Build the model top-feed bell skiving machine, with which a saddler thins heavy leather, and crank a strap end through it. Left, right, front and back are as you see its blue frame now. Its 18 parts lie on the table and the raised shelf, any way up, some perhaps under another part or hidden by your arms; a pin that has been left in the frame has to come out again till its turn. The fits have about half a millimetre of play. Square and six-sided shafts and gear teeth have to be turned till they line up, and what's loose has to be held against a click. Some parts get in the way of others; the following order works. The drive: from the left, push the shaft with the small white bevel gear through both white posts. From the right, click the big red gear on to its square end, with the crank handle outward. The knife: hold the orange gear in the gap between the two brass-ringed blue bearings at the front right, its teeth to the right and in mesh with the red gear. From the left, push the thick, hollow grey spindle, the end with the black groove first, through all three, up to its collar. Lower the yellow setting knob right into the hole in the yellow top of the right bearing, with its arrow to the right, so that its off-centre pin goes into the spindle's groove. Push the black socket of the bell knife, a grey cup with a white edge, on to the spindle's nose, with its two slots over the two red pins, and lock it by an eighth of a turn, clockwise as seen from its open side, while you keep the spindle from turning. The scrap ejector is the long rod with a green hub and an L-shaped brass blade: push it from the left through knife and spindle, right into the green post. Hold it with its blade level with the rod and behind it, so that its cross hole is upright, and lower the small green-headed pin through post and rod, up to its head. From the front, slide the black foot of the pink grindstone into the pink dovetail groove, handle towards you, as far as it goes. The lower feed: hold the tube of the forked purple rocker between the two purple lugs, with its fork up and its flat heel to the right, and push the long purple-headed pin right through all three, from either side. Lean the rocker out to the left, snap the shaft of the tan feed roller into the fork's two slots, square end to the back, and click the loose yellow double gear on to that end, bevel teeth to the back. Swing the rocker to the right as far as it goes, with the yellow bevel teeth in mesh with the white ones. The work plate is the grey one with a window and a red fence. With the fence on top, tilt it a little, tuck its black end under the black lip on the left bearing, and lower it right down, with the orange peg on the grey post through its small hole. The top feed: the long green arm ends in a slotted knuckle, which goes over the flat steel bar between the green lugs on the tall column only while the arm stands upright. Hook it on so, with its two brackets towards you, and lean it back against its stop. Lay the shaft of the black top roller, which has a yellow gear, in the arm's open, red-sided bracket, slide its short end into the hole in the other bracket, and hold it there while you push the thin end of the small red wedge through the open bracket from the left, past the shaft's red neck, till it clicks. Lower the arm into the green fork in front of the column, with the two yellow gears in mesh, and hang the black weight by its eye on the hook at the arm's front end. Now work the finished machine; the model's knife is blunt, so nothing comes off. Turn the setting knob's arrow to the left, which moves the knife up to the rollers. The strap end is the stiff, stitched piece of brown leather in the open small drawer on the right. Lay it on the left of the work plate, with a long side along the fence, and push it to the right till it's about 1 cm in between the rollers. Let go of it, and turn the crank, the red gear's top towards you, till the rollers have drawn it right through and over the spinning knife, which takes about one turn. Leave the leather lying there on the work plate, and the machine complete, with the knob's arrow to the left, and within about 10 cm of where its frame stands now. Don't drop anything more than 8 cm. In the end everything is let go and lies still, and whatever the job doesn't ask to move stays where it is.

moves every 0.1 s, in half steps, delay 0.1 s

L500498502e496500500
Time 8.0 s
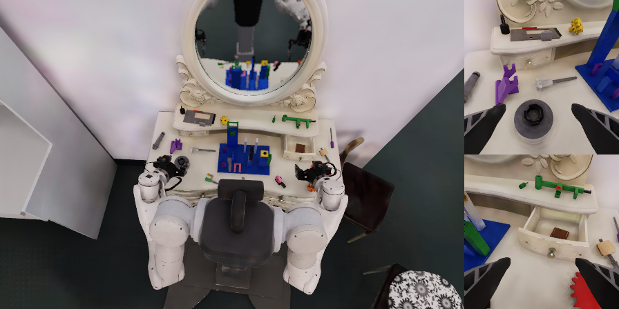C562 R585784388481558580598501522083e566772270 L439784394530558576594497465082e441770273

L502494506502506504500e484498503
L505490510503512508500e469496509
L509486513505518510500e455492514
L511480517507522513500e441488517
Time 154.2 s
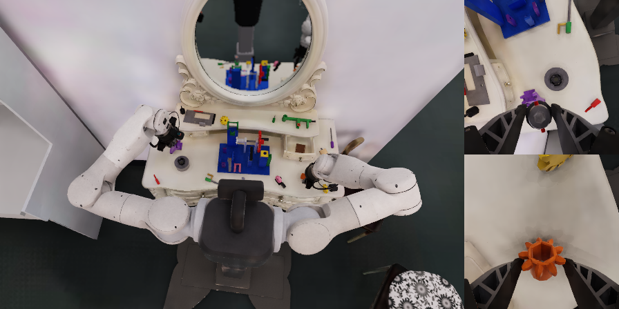C562 R589807383488596525457518411050e621686320 L438756402511598518466521408031e388710325

R498510502
R498508502
R498504502
Re495496510
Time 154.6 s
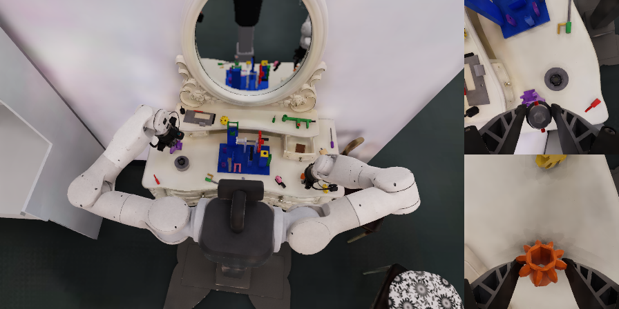C562 R589808383488596525457517411050e621687321 L438756402511598518466521408031e388710325

Re495496508
R502502500498500498460
R502502500498500500460
R500500500498500500464
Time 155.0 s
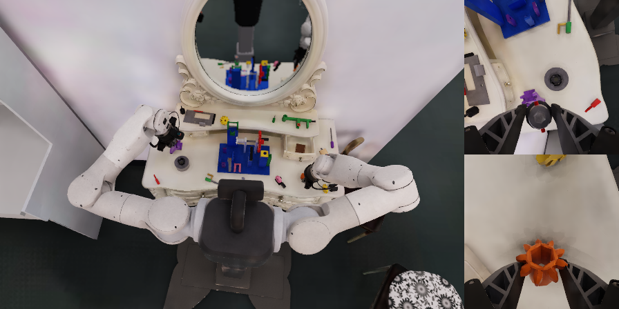C562 R589808384488596524457517411030e620686322 L438756402511598518466521408031e388710325

R500500500500500500471
R500500500500500500471
R500500500500500500471
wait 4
R500470500
R500440500
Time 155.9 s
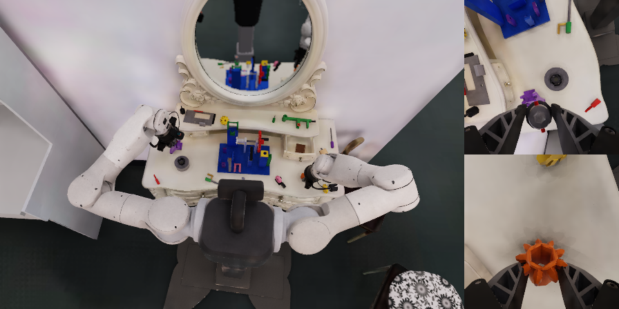C562 R589807383488596523457516411030e620685320 L438756402511598518466521408031e388710325

R482432497497508506490
R461438489491516511490
R461460489493514511490
R469478493495508508490
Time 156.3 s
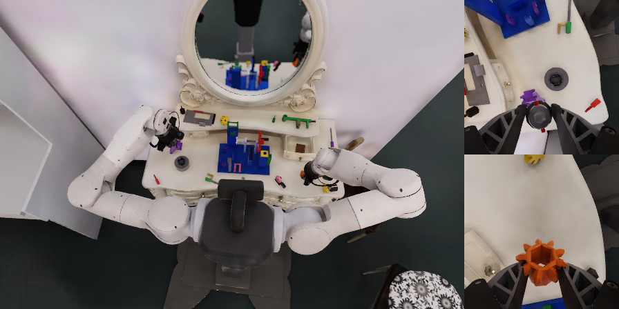C562 R584796382485597520450510414030e620681316 L438756402511598518466521408031e388710325

R473488492495508508490
R471488492495510508490
R471488492495510508490
R476490496497508506490
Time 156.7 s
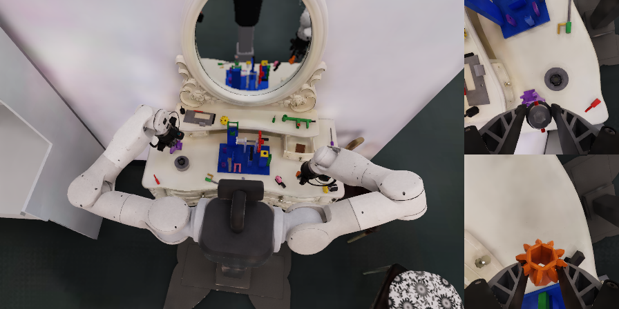C562 R578793379480597517443502418030e620681314 L438756402511598518466521408031e388710325

R478490496497508506490
R473490492495508508490
R471488492495510508490
R473488492495510508490
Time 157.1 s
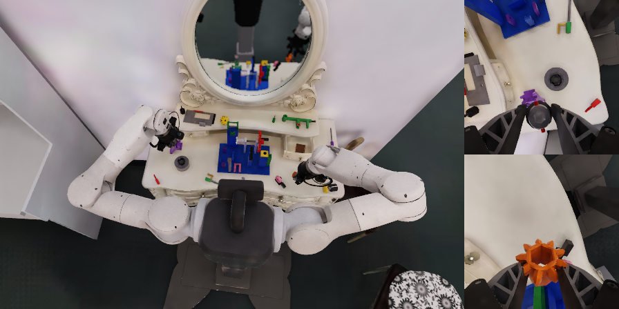C562 R573791378476596514438496422030e621681314 L438756402511598518466521408031e388710325

R473488492495510508490e500498500
R478490496495508506490e498496502
R479490494494506504490
R475490492495508506490
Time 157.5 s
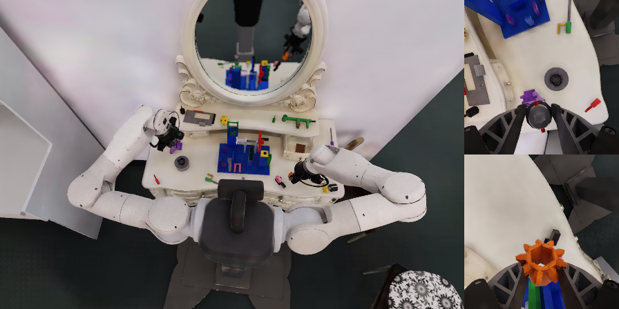C562 R569789376472595512434490426030e621682313 L438756402511598518466521408031e388710325

R473490490493510507490
R473490490493510507490
R471490490493510509490
R479494492495506506490
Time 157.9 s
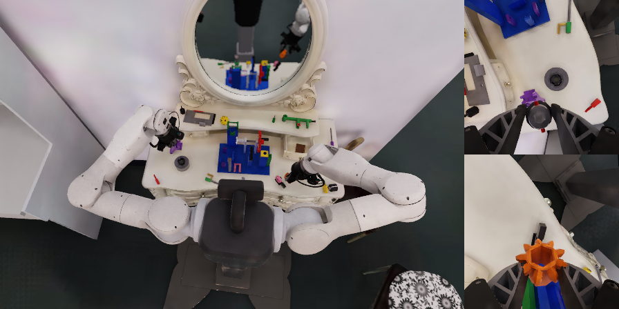C562 R563787374468594509429482432030e621682313 L438756402511598518466521408031e388710325

R481494492494506504490
R477494488493510507490e495488506
R471492486493510507490e493486509
R475492488492510505490
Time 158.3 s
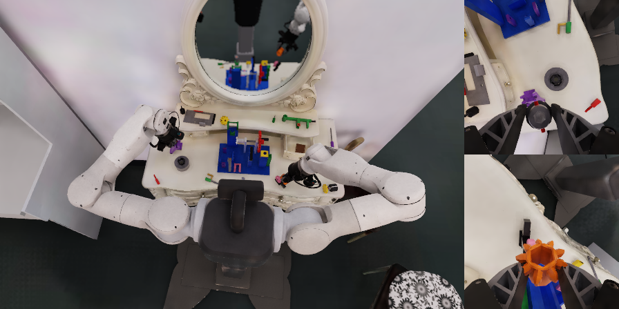C562 R559786372464593507426476438030e621682314 L438756402511598518466521408031e388710325

R475492488491510507490
R475494486491510507490
R475494486491510507490
R473494484489510507490e489484515
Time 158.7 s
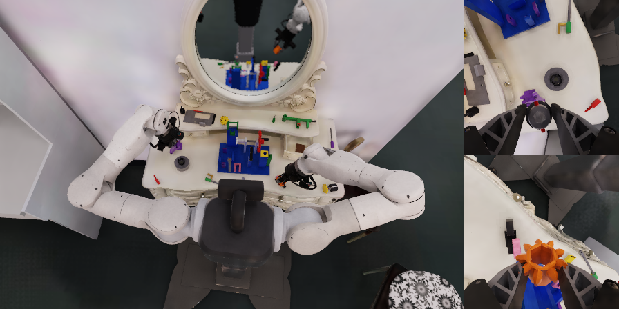C562 R554785370460592504423469444030e620681315 L438756402511598518466521408031e388710325

R475494486489510507490e487480517
R481496488490508503490
R481498486490510503490
R475496486490510505490
